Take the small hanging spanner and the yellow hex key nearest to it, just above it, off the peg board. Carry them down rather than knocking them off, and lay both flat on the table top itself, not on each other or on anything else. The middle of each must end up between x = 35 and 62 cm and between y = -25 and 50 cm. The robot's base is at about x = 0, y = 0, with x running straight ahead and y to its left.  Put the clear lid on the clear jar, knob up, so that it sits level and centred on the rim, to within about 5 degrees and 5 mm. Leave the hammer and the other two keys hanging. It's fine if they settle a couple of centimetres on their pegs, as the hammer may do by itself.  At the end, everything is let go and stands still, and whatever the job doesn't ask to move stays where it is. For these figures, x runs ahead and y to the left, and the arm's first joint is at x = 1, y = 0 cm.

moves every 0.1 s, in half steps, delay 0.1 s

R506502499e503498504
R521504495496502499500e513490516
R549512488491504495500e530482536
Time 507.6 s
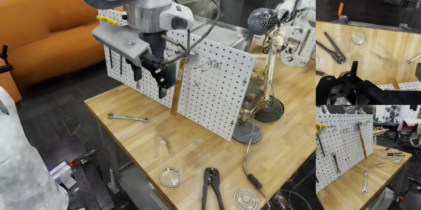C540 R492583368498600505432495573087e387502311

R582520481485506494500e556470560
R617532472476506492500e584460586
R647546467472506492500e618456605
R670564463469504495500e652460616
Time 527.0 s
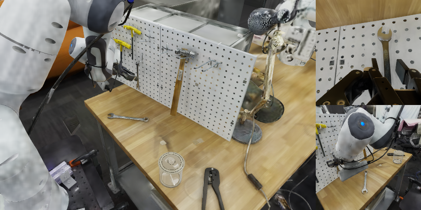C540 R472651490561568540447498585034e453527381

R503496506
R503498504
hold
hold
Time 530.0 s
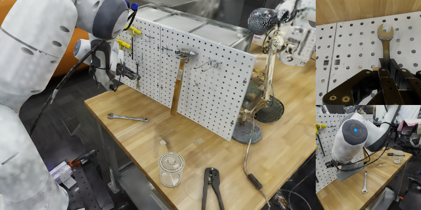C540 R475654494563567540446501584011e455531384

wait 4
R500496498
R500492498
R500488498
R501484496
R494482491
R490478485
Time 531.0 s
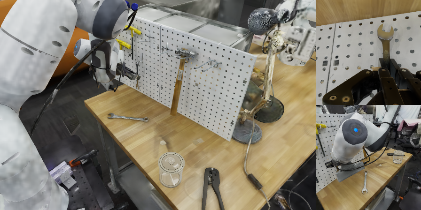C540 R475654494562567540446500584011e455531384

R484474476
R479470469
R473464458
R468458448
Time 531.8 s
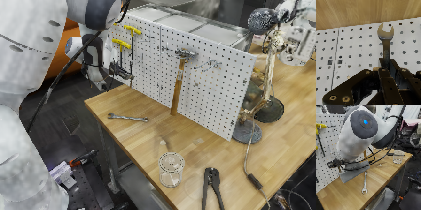C540 R467650488560569541444500583011e452525380

R490480412468482505490
R502490411459476507490
R508494412455472507490
R507496416453468507490
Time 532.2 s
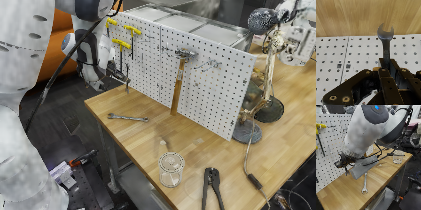C540 R464650478554576536437508577011e450519375

R503500418453468507490
R501502419451466508490
R499502419451466508490
R500504421451466508490
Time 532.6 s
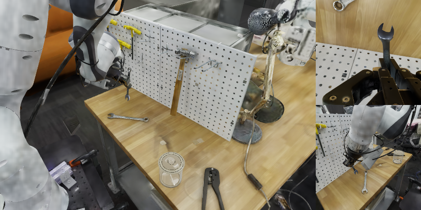C540 R465651470546585527427518566011e451516370

R500506421453466509490
R500508421453464509490
R499508419451464510490
R501510417451466508490
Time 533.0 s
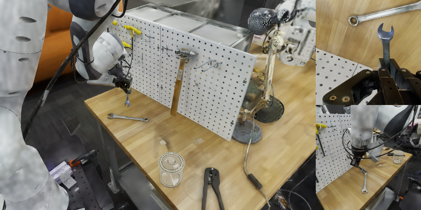C540 R466654461536592513415526546011e452515367

R501512417449466508490
R501516417449466508490
R499520417447466510490
R497522419447466512490
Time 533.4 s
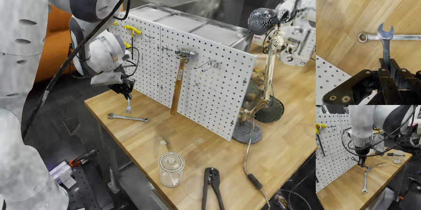C540 R467656452532595498408531525011e454515365

R498524423446466515490
R499524429448466514490
R502524433448468516490
R500526435448468516490
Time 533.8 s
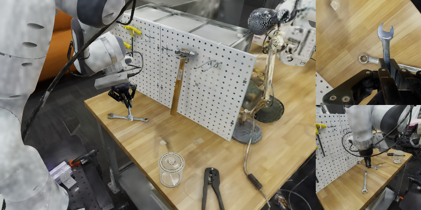C540 R468659442529594483405531506011e456517365

R500528437446468517490
R499528439446468517490
R499530439446468517490
R499530439446468517490
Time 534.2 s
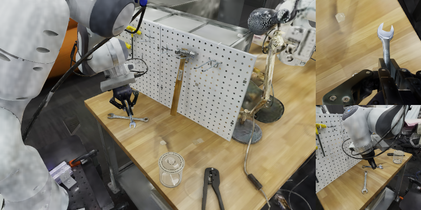C540 R469664433528590465404523482011e461523368

R501530439446468517490
R501536443448470514490
R502538449454474513490
R502536459459478510490
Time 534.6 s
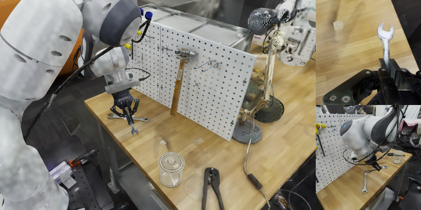C540 R470670425529582451407511464011e464530373

R504534471471484507490
R505528483478490503490
R508522489484492502490
R509514491486494500490
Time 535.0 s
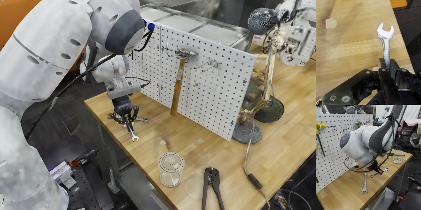C540 R469676421529578444409503458011e465536378

R509510491488494500490
R507504491488494500490
R507504491488494500490
R507506493490494498490
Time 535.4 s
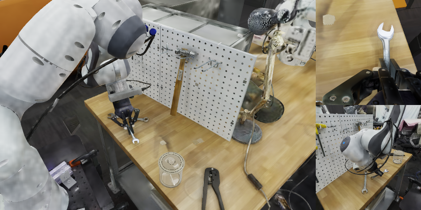C540 R469680421528577443410501457011e466539379

R507504493490494498490
R507500493490494498490
R505496493490496498490
R505492493491496497490
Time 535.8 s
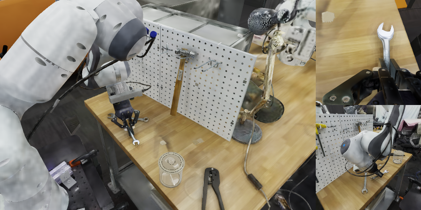C540 R469682421529577443410501456011e467541380

R507490493491496497490
R507488493491496497490
R505490493492496499490
R502494498494496501490
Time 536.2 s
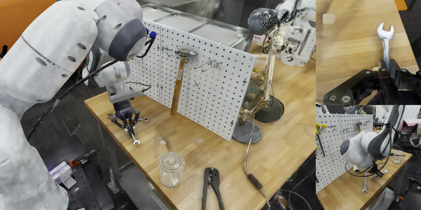C540 R470681420530575441410501456011e466541381

hold
hold
hold
hold
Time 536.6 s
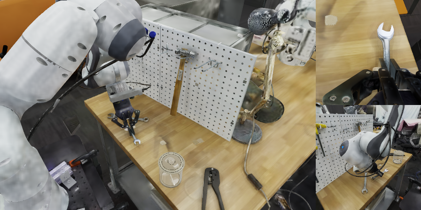C540 R470681420531574440411500454011e466541381

hold
hold
R498498498500502500523
R498498498500502500523
R498498498500502500522
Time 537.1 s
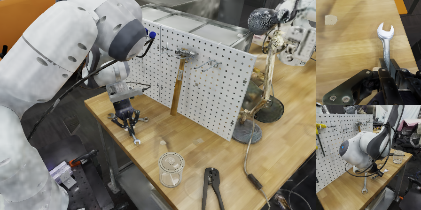C540 R470681420531574440411500454015e466541381

R498498498502502500514
R498478498502502500506
R498458500
R494422513512506498500
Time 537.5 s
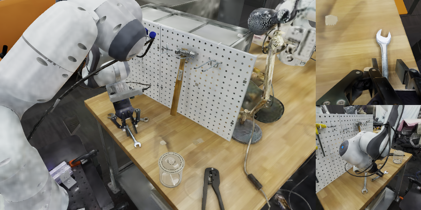C540 R470680420531574440411500454033e466541381

R492390526522512499500
R487380536534518497500
R486384543541524493500
R484398543547526491500
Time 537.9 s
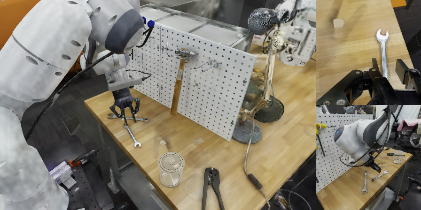C540 R470670426528578444409503458034e465535377

R481408544549528490500
R479416544551528490500
R479418544551530492500
R481418544551530492500
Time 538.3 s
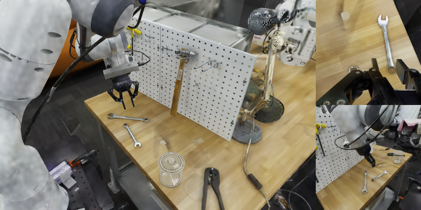C540 R468654438524590463405515474034e459521367

R482418543551530490500
R483418545551530490500
R483420545549532490500
R485422545549532490500
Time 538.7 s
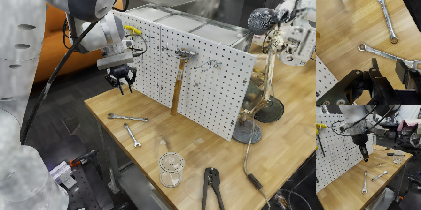C540 R465642449523596484403521492034e452512360

R487424545549532490500
R487426545549530488500
R489428544549532488500
R489430544549532490500
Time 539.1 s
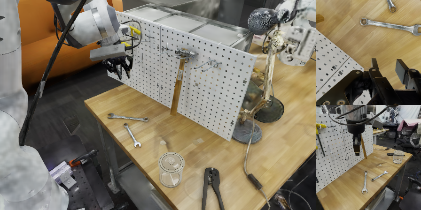C540 R463632459524597502403524509034e444506356

R491430546549532490500
R493432548549532490500
R494434550549532490500
R494436554549530490500
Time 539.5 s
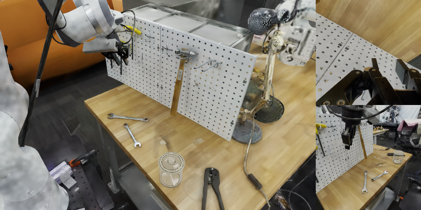C540 R461619470529592524407521531034e434501354

R495438556549530490500
R493440560549528492500
R494436566551528492500
R498440575552528494500
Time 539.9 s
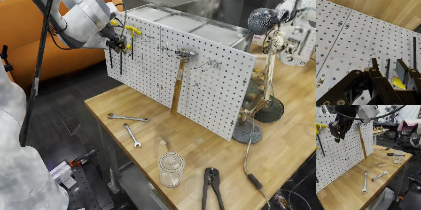C540 R461610480539583540414517549034e429500354

R501446583552526496500
R501466561538518498500
R511496559529514502500
R519518556519510503500
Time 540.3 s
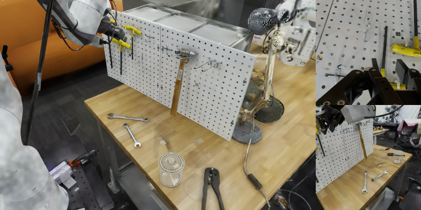C540 R461601490548570553421508561034e429501356

R523528557517508503500
R521534553513506504500
R516534548511504504500
R507528533507502505500
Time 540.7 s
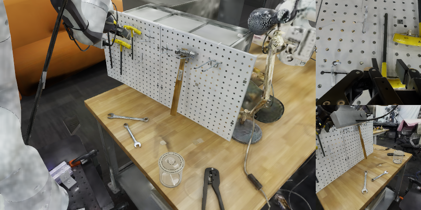C540 R465602497551565556425503566034e436504360

R504526528505500503500
R503524522
R503524520
R503524518
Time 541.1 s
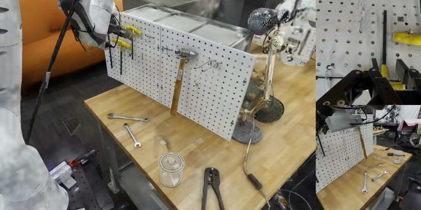C540 R467604500552565556425501567034e440507363

R502526516
R502526516
R502524514
R498520510
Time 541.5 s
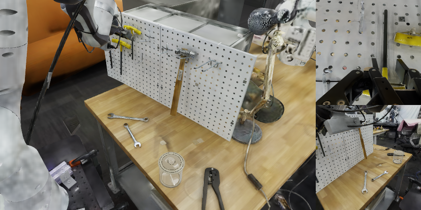C540 R468606502552565556426501567034e443509365

R495516509
R495512505
R493510505
R494510503
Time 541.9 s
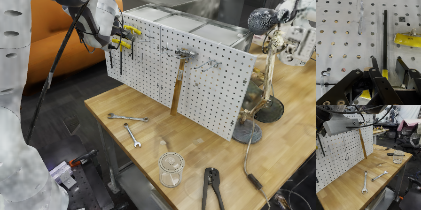C540 R468607503551565556426501567034e444510366

R494510503
R496508501
R496504501
hold
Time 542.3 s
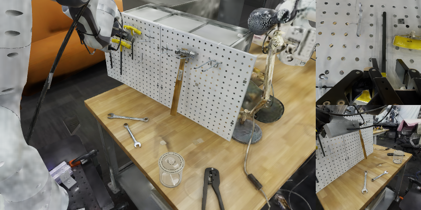C540 R468608503551565557425501566034e444510366

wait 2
R505508505
R512516510
R514518512
R512520512
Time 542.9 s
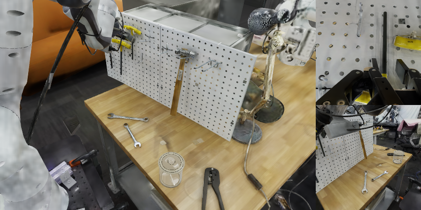C540 R469609503551564557425501566034e445511367

R508516511
R504510510
R501504506
R501502504
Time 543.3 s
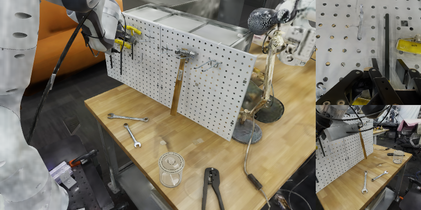C540 R470611505551565557425501566034e447513368

hold
hold
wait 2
R500500500500500500466
R500500500500500500466
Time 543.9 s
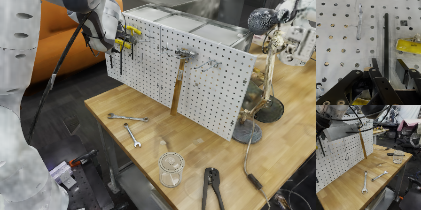C540 R470611505551565557425500566033e447513368

R500500500500500500468
R500500500500500500478
R500500500500500500486
R500500500500500500493
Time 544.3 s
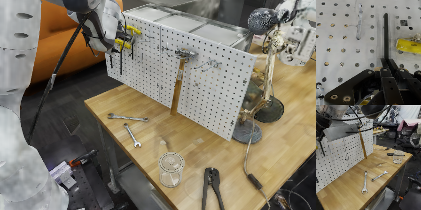C540 R470611505551565557425500566007e447513368

R500500500500500500493
R500500500500500500493
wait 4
R500488500
R500476500
R497462496
R495452493
R475452471
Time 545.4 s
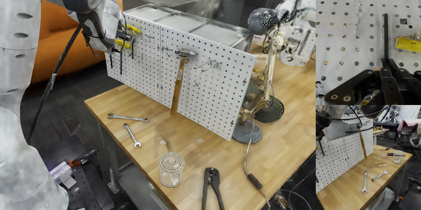C540 R470610506550564558425500566007e446513368

R457456448
R443476422494498499493
R436494401490496498493
R441504396488496498493
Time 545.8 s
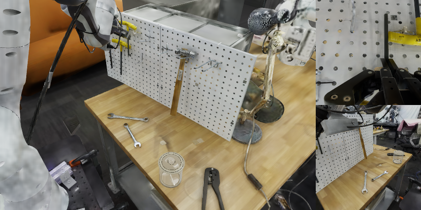C540 R464606503549564559424499564007e442509365

R450520399477490496493
R459532407467484495493
R471540421458476492493
R480546434456472493493
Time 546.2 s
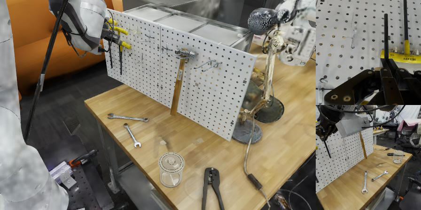C540 R456608494546569557420504560007e435504361

R488548447454468493493
R489550455454468493493
R488554461453466495493
R487558466451466496493
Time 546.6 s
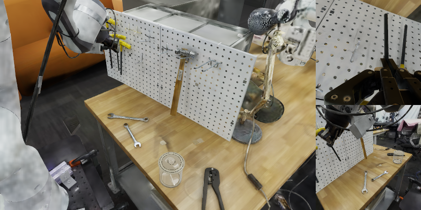C540 R454615488541578547412519544007e435504360

R488562465451466498493
R487560470451466498493
R490558475451466498493
R491556479451468498493
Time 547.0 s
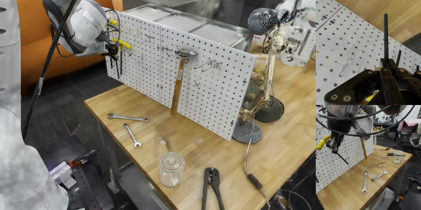C540 R452623484537586535407530523007e440507363

R489558481451468500493
R483558482451466500493
R481560483449466500493
R481560483449466500493
